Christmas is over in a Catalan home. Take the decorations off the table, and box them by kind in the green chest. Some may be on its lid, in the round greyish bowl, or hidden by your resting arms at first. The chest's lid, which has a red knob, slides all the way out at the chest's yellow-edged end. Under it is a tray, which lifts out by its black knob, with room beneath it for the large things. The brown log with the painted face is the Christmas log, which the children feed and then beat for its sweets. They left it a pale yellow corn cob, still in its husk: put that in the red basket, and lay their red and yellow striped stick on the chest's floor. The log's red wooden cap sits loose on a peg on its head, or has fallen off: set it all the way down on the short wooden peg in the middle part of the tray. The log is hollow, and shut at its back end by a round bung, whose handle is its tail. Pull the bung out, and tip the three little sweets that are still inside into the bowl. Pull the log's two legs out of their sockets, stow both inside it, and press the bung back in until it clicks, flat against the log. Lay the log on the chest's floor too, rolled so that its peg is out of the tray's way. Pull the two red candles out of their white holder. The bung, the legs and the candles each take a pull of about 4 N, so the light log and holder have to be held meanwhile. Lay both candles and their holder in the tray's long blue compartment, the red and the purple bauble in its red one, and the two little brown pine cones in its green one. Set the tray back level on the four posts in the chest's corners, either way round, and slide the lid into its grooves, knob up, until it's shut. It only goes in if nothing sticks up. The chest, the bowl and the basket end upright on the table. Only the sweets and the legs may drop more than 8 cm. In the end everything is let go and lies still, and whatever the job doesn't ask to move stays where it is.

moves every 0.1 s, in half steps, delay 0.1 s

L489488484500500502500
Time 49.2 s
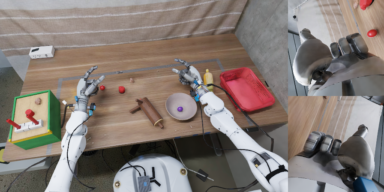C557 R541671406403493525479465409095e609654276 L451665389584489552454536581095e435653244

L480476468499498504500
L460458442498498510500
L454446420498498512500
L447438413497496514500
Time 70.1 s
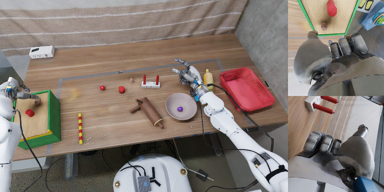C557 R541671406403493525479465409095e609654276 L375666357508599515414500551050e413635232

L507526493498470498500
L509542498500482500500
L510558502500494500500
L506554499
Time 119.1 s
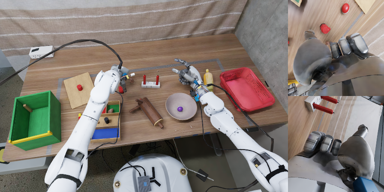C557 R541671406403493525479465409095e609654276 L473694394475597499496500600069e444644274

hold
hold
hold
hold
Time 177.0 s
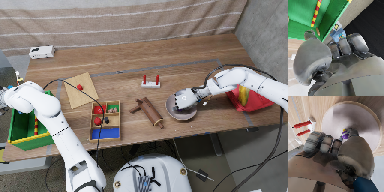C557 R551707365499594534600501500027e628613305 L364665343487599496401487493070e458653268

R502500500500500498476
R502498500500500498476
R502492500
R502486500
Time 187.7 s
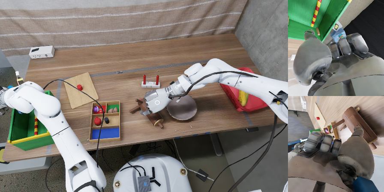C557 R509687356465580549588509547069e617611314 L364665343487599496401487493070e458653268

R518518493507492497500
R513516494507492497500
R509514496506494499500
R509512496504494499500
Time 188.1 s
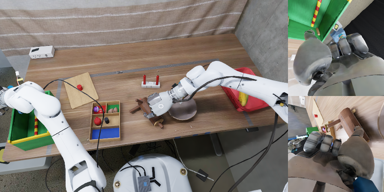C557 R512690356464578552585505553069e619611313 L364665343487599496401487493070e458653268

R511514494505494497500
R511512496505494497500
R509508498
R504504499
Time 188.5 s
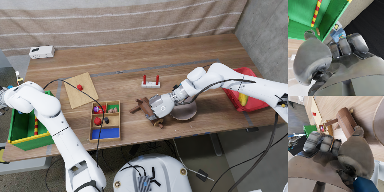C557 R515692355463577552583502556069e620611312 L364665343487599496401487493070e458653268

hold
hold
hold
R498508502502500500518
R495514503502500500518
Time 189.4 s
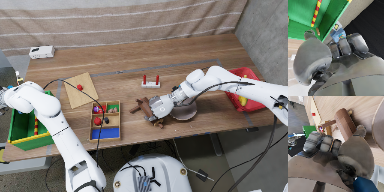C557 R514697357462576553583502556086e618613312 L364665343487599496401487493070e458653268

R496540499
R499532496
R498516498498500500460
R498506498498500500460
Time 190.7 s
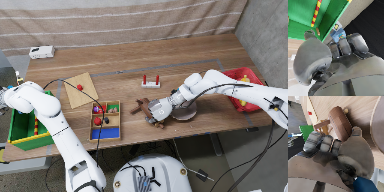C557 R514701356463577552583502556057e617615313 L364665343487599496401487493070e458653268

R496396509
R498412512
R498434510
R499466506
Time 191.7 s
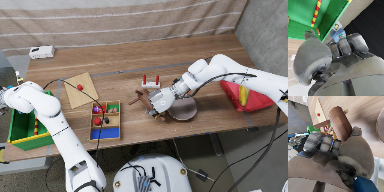C557 R513682357462576553583502556057e620607314 L364665343487599496401487493070e458653268

hold
hold
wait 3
R493498505495506505490 L521496506504508501485
R488496512490510510490 L543494512508516501485
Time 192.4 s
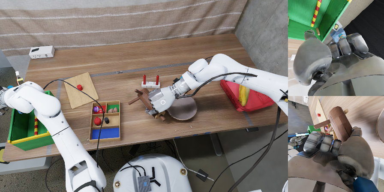C557 R513682357462576552583503556057e620607314 L365665343487599497401487494067e458653267

R484500519490514512490 L560492515509520504495
R482500519487516514490 L568490515509522506500e544524461
R481500517485516515490 L574490518509524506500e544524459
R490502512492510509490 L547496511506516501500
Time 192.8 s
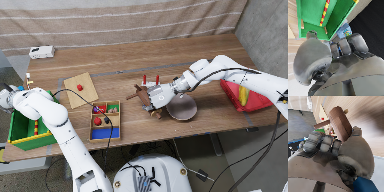C557 R510680360460577550587515547057e619609313 L377662347485599505401484507057e464657261

R488502512492512509490 L545494508507516503500
R481498515487514514490 L559490513511520504500
R480500519485516515490 L572492516511524504500
R490502512490510510490 L545496508506514503500
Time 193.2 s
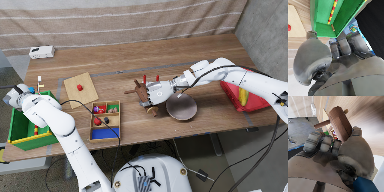C557 R507680363458577547589526537057e619612313 L387661350484598515404481519057e469661254

R488502510492510509490 L545496508506514503500
R481498513487514514490 L560490515509520504500e498512455
R478500518487518516490 L572490518511524504500e496514444
R490504512492512509490 L543496508505514505500
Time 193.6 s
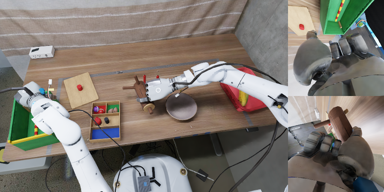C557 R504679366455577545589537527057e618615312 L398659353485596523407478530057e471663247

R490504508490510508490 L545496508505514505500
R483498513487514514490 L560490515509520504500
R480500519487516516490 L572490516511526504500
R488504510490510508490 L543496508506516503500
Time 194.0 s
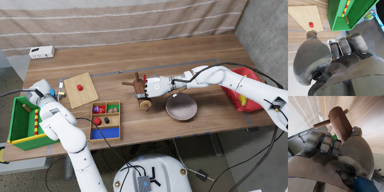C557 R501678369453576544588546515057e617618311 L409657356485594531412473540057e472664240

R488504510490510508490 L544496506506514503500
R481498515487514514490 L560490515509520504500
R479500516485518515490 L574492518511524506500e491504460
R488504508490510508490 L543498508506514503500e489502472
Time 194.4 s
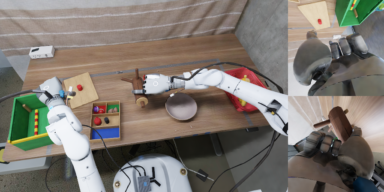C557 R498677372450576542584554504057e615621310 L420655358488591539419469549057e473665234

R488504508492510509490 L543498508506514503500
R483498515487514514490 L558490515509520504500
R479500516485516515490 L574490518511524506500
R486504508492510509490 L545496508506514503500
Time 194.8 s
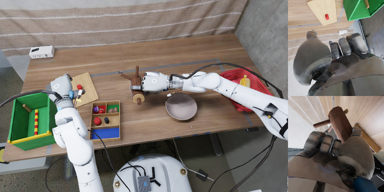C557 R495677375447575541579560492057e614624309 L431653361491588546426463556057e471665229

R486504508492510511490 L545498508506516503500
R481498513487514514490 L558492515509520504500
R479498514485516515490 L572492518511524506500
R486502508490510508490 L547498509506516503500
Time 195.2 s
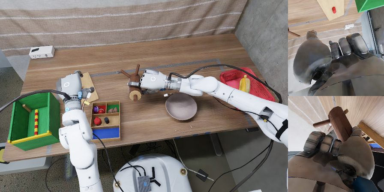C557 R492676378445573540573566480057e612628308 L441651364495585552435457563057e471665225

R486504508490510510490 L545500508506516503500
R483500513487514514490 L558492515509520504500
R479498514487516516490 L572492518509524504500
R487502506490510508490 L545498510506514503500
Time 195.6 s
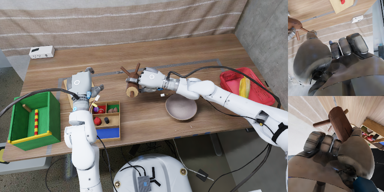C557 R490675381442571540564570469057e610631306 L452649367501581558444452568057e469665224

R484502507490510510490 L543498512507514503500
R481498513487514514490 L558494517509520504500
R477498514485516515490 L572494518509524506500
R485502505490508510490 L544494512507516503500
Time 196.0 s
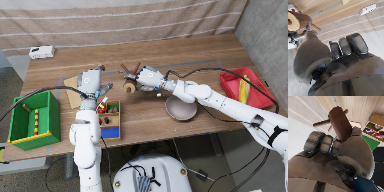C557 R487674383440569540555572458057e608635304 L463648370506578562454447571057e467665224

R482502509489512514490 L539496511506514503500e480498507
R476498520482520519490 L543494512507514503500
R478500510487514514490 L535494509506510503500
R476500508487514516490 L516500503
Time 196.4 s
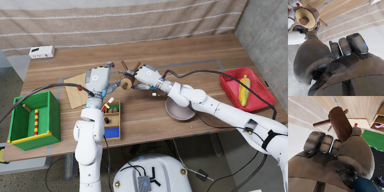C557 R483674387437567540543573446057e604640302 L471647372511575565462442572057e464665225

R476496518482520519490
R478498510487514514490
R481500505490510512490
R484498509488512512490
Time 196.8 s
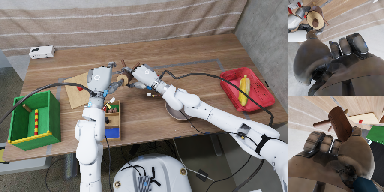C557 R480673390435564541529571436057e599644300 L472647372511575566463442573057e464665225

R484500509490512512490
R483498505492508511490
R486500501493506507490
R487498504493508507490
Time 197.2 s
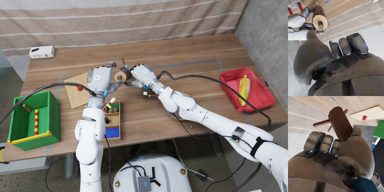C557 R477673392434562542519568429057e595646298 L472647372511575566463442573057e464665225

R487498506492508509490
R483498503492506509490
R490500500497504506490
R494500497
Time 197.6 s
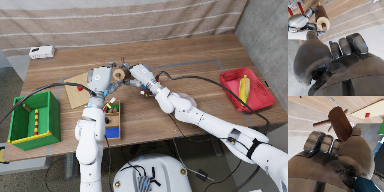C557 R476672394433561543512566426057e592648297 L472647372511575566463442573057e464665225

R496502497
R498500498
R496498497
R496498497
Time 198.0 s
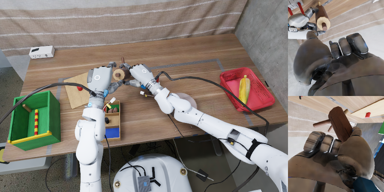C557 R475672394433560543511566425057e591648297 L472647372511575566463442573057e464665226

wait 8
L497510507498498498490
L493520515499496496490
L492530521499494494500
L492530521499494494500
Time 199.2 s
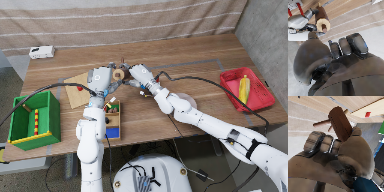C557 R475672394433560543511566425057e591648297 L472649374511575566461443572047e465665226

L495528517497494493500
L496518511
L500514512
L500512512
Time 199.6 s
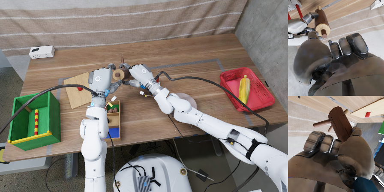C557 R475672394433560543511566425057e591648297 L471654377511575565457445571047e467665228

L502512511
L502510511
L500508508
L500508508
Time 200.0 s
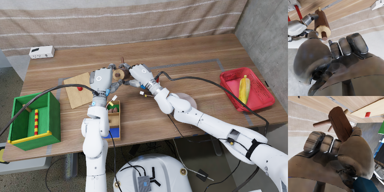C557 R475672394433560543511566425057e591648297 L471656379511575565457445571047e467665229

L502508509
L503506505500500500460
L502502502500500500460
L500500500500500498485
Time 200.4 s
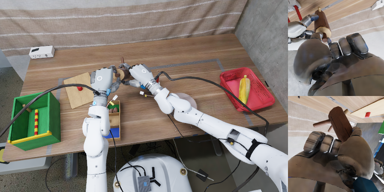C557 R475672394433560543511566425057e591648297 L471657380511575565457444571017e467665230

L500502500500500498488
L500502500500500500488
L500502500498500500488
hold
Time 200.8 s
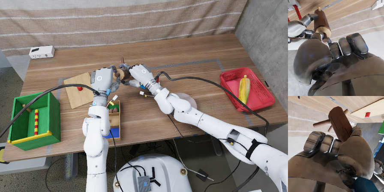C557 R475672394433560543511566425057e591648297 L471657381511575565457444571015e467665230

hold
hold
hold
L500500498
L501496496
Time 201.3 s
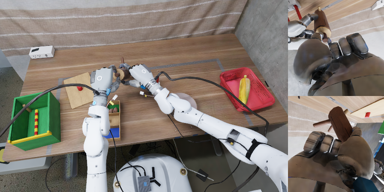C557 R475672394433560543511566425057e591648297 L471657381512575565457445571015e467665230

L500488490
L499482486
R504502503 L500474480
R505504505 L500468476
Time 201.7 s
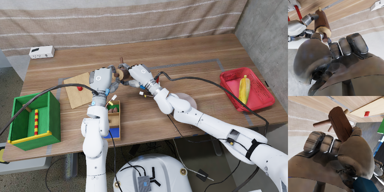C557 R474672393432560542511566426057e591648297 L470655379511576564457445572015e467665229

R506504503 L498474479
L495480485
L496488491
L496492497
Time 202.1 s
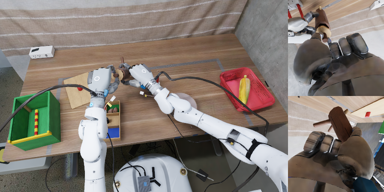C557 R475672394433560543511566426057e591648297 L471651375512576564457446572015e467665227

L496496499
L496496499
L496496499
L496496501
L496496501
L498496500
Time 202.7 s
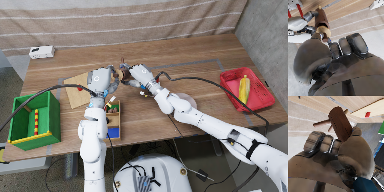C557 R475672394433560543511566425057e592648297 L471651375512575564457445572015e467665227

hold
hold
hold
hold
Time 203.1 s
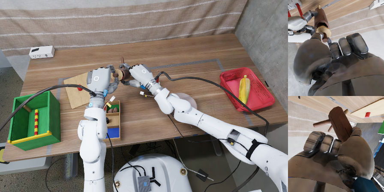C557 R475672394433560543511566425057e592648297 L470651375512575565457445572015e467665227

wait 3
R512492510503496494490
R527482519506492489490
R546466535511490484490
R555458541514488480490
R552460540513488482490
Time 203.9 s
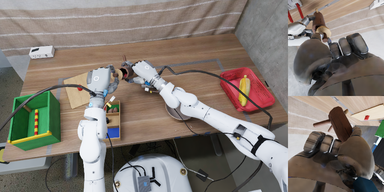C557 R481670397435564541522567429057e597644300 L470651375512575565457445572015e467665227

R555462535513488482490
R564468528514486478490
R556476525512490482490
R559480521512490482490
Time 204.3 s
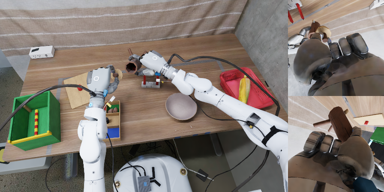C557 R492663402440569540537569438057e605635306 L470651375512575565457445572015e467665227

R565484512515484476490
R556486517512490482490
R558484517512490482490
R564488508512484478490
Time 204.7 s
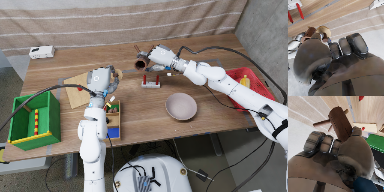C557 R502661403445573540552567447057e611627309 L470651375512575565457445572015e467665227

R556488515511490484490
R557494511511492484490
R562508493512488480490
R560510497510490481490
